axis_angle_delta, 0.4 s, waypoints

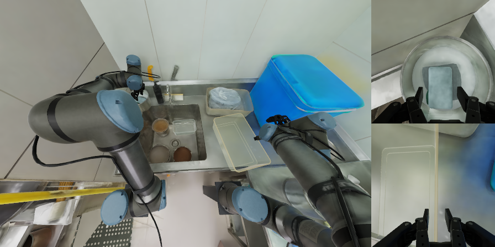R 325 -497 114, 18 16 -97, 23 -97 -12, 34. L 694 352 127, 5 28 -96, 93 -35 -5, 67. Camera 78 -10 753, 50 -1 -87, -2 -100 0

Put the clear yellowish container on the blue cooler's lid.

right position: 0.8 0.7 -4.1; rotation: 0.18 0.98 -0.02 0.2; gripper: 3.4
left position: 0.2 0.6 -4.1; rotation: -0.01 0.13 0.99 0.1; gripper: 6.7
